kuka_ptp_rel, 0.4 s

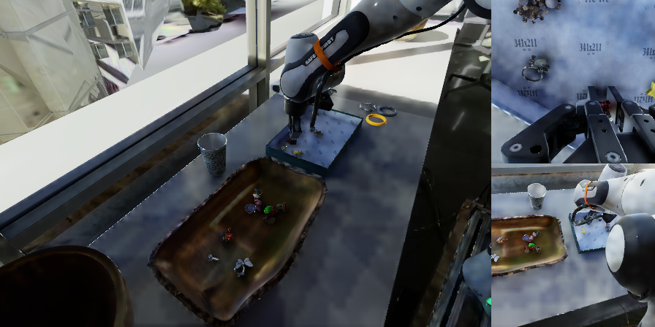R joints 1 29 -9 -110 6 140 -54, 623 -79 19, 0 0 -100, -67 74 0, 16. Camera 203 568 574, 54 -53 -66, -72 -69 -4

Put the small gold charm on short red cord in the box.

PTP_REL {A1 -0.02, A2 0.02, A3 0.07, A4 0.07, A5 0.10, A6 -0.13, A7 -0.01}
GRIP(3.5)
